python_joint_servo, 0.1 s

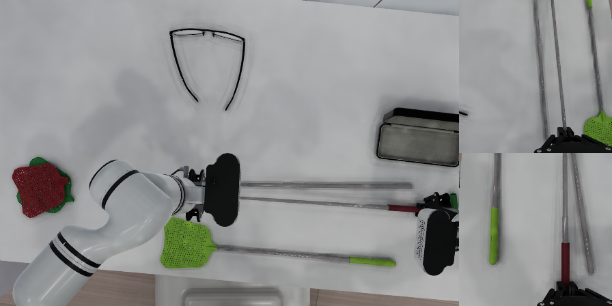R joints 27 75 -128 -64 -103 -62 103, 299 -368 17, 1 9 -100, 100 -9 0, 12. L joints -67 -105 126 45 103 77 -126, 334 61 74, -16 -19 -97, -99 6 15, 4. Camera 454 -5 860, -5 2 -100, 1 -100 -2
right.servo_j([0.466, 1.305, -2.228, -1.122, -1.798, -1.088, 1.791])
right.gripper.move(0.012)
left.servo_j([-1.170, -1.833, 2.199, 0.793, 1.792, 1.350, -2.193])
left.gripper.move(0.004)

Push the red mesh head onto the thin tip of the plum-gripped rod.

right.gripper.move(0.028)
left.servo_j([-1.171, -1.833, 2.202, 0.792, 1.794, 1.352, -2.194])
left.gripper.move(0.000)
